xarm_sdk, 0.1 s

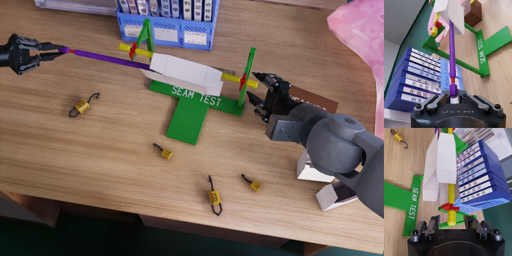R 572 -38 315, 63 52 -58, 70 -7 71, 44. L 590 430 268, 56 -70 -44, -60 1 -80, 15. Camera 92 -6 1163, 38 8 -92, 21 -98 0
right.set_servo_cartesian([572.0, -37.6, 314.5, 129.0, -23.9, 111.1])
right.set_gripper_position(364)
left.set_servo_cartesian([590.2, 430.1, 267.9, -118.8, -24.7, -128.4])
left.set_gripper_position(123)

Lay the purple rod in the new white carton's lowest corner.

right.set_servo_cartesian([572.0, -37.6, 314.4, 129.0, -23.9, 111.1])
right.set_gripper_position(370)
left.set_servo_cartesian([595.0, 414.4, 267.6, -118.8, -24.7, -129.8])
left.set_gripper_position(0)
